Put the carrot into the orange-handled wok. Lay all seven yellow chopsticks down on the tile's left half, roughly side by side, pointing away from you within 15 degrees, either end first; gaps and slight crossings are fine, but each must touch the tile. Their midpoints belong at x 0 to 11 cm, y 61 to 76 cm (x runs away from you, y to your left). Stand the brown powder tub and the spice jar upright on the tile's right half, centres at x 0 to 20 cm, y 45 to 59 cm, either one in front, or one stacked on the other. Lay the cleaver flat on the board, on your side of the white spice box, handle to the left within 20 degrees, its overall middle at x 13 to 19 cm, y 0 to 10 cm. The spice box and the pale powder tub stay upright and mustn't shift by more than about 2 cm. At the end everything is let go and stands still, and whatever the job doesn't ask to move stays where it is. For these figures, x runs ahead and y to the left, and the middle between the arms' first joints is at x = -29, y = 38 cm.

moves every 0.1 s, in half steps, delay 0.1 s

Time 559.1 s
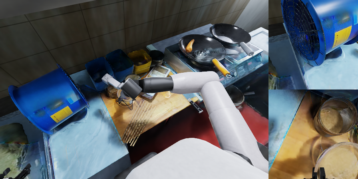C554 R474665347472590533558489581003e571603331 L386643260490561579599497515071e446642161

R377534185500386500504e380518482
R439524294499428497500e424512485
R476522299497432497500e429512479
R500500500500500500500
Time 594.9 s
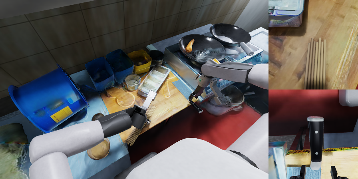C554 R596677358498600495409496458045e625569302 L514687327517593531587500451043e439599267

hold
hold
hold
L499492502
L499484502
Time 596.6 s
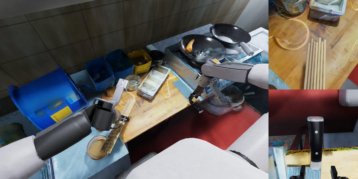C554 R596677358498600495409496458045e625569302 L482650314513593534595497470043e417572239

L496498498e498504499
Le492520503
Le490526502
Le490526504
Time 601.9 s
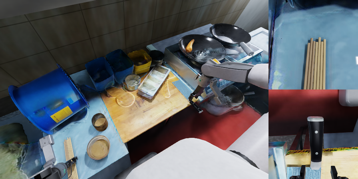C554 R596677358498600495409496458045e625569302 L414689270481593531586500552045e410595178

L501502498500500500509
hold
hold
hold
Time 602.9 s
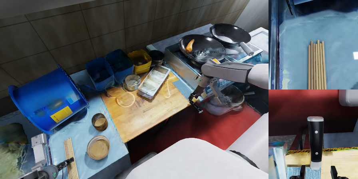C554 R596677358498600495409496458045e625569302 L411677266486594531590499543060e415596169

L444418478503520503505
L445418477504518502507
L447418477504518502505
L464450487502510501500
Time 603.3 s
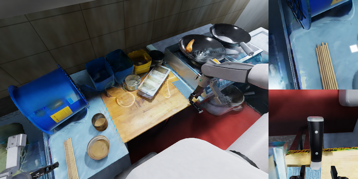C554 R596677358498600495409496458045e625569302 L401661262490593535596499528068e421598161

L486484487496506500500e502470496
L497502492
L502504496
hold
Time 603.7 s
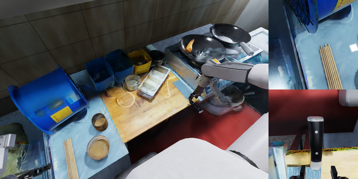C554 R596677358498600495409496458045e625569302 L398657260491593535597500525069e422593159

hold
hold
R502510501
R504522500
R503526497
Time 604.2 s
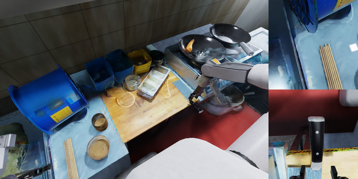C554 R596679359499600496410497457045e625570302 L398657260491593535597500525069e422593159

R501528498500500500493e493504512
R500530500500500500493e489504515
R503526497
R499520502
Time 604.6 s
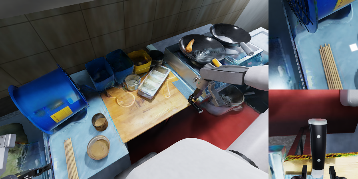C554 R596684358499600496410497457039e624571304 L398657260491593534597500525069e422593159

R496516505
R493510512500500500495
R491506520500500500495
R495504513500500500463
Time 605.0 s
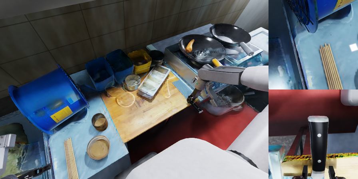C554 R595686360498600496410497457036e623573306 L398657260491593534597500525069e422593159

R499504502498500499465
R501502498498500499476
R501502498500500500476
R501502498500500500476
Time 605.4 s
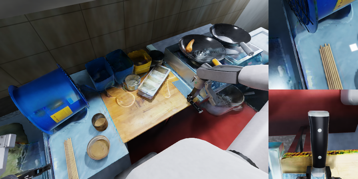C554 R595687362499600495410497457025e622574308 L398657260491593534597500525069e422593159

R501494498
R501486498
R471466486500516500490
R442448473502532501490
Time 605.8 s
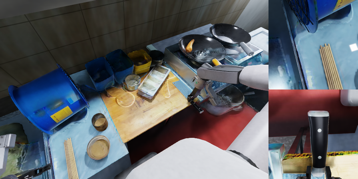C554 R594685360499600494408497461025e622572307 L398657260491593534597500525069e422593159

R433440469504534502490
R439442470503534499490
R442442469502532496490e482450481
R440444468502532496490e508480477
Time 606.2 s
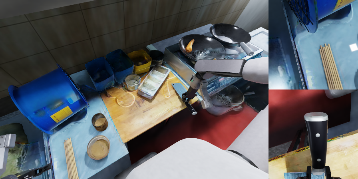C554 R581675353497600495401496487024e617560305 L398657260491593534597500525069e422593159

R455464483504518502490
R483486499
R498496504
R498498504
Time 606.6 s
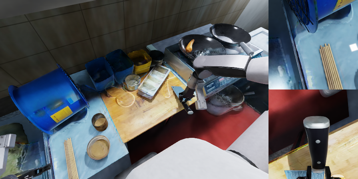C554 R574669349497600496400497498023e617557302 L398657260491593534597500525069e422593159

hold
R499498502
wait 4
R493500506e498502506
R479506519504506502490e491508516
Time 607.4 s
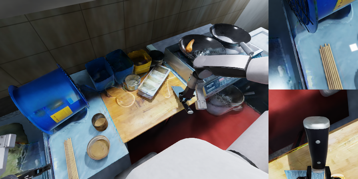C554 R574669350497600497400497498023e617558303 L398657260491593534597500525069e422593159

R461514536508516501490e486516529
R448522541508522501490e479526539
R436528538506526502490e476534546
R434534533503532503490e475542548
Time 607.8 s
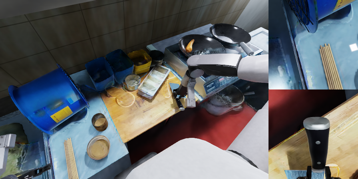C554 R565671358496600504401495511023e614561308 L398657260491593534597500525069e422593159

R437540521498538504490e476548546
R443542506495540502490e478552541
R452542495490538502490e483552534
R465538485486534503490e488548528
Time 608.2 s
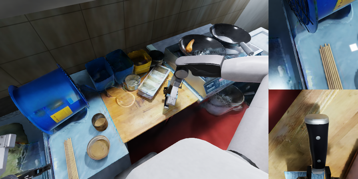C554 R553678363495600505408494539023e610570316 L398657260491593534597500525069e422593159

R478532484487528501490e492540518
R488522488492518499490e495526511
R494512493497506501490e498510504
R497504497
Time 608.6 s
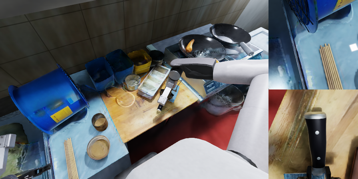C554 R548683361495600500416496554023e608577320 L398657260491593534597500525069e422593159

hold
hold
hold
R501508498
R503516497
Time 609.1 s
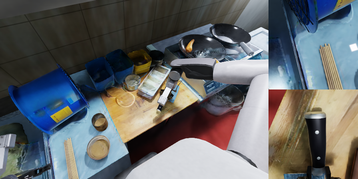C554 R548683360495600500416496554023e608577320 L398657260491593534597500525069e422593159

R505518498
R503514499e510530502
R503508499499502497535e511528500
R501506498498502499539
